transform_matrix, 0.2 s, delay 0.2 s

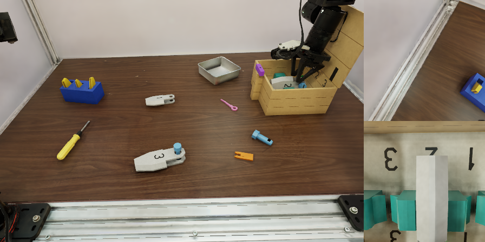R 408 -343 79, -4 21 -98, 100 0 -4, 36. L 323 476 249, 63 36 -68, 46 -89 -4, 88. Camera -215 10 454, 75 1 -66, -1 -100 -3
right matrix: 0.004 0.999 -0.040 0.408 0.978 0.005 0.210 -0.343 0.210 -0.040 -0.977 0.079; gripper: 0.036
left matrix: 0.621 0.463 0.633 0.323 0.290 -0.885 0.364 0.476 0.728 -0.042 -0.684 0.249; gripper: 0.088

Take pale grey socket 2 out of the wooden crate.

right matrix: -0.004 1.000 -0.004 0.414 0.974 0.005 0.228 -0.338 0.228 -0.003 -0.974 0.061
left matrix: 0.620 0.463 0.633 0.323 0.290 -0.885 0.364 0.476 0.729 -0.042 -0.683 0.249
